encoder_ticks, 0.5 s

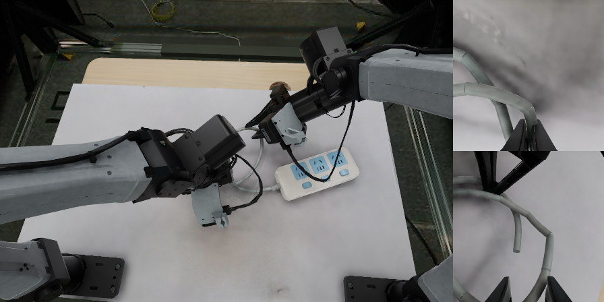R joints 24 112 70 -34 -52 -117, 297 -32 80, -19 78 -59, 60 57 56, 25. L joints -53 96 50 -23 -6 112, 217 44 26, 29 -21 -93, -23 93 -28, 6. Camera 53 -5 558, 37 6 -93, 7 -100 -3
2321,3322,2844,1663,1454,719,25,1440,3141,2612,1781,1981,3322,6

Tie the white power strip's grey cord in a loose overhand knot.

2376,3355,2788,1819,1471,818,24,1440,3140,2610,1783,1981,3322,0
